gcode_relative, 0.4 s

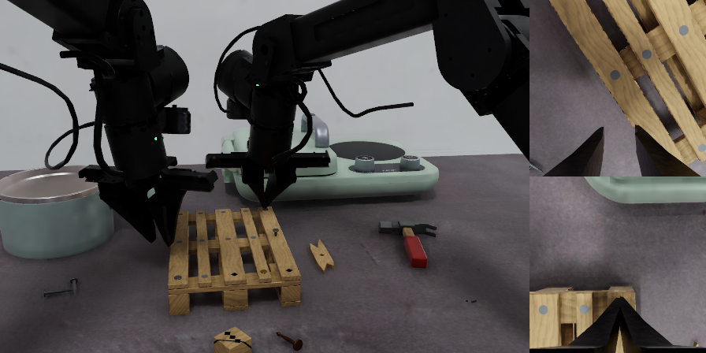R 474 -36 52, 38 2 -92, -1 -100 -3, 0. L 341 108 66, 12 -14 -98, -53 -85 6, 23. Camera -227 59 315, 94 -13 -30, -13 -99 0

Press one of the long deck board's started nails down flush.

T1 G91 G1 X-2.1 Y-0.8 Z-5.0 A0.3 B-0.7 C0.0 S0.0
T2 G91 G1 X-1.0 Y15.4 Z-1.0 A-2.2 B2.8 C15.6 S17.7
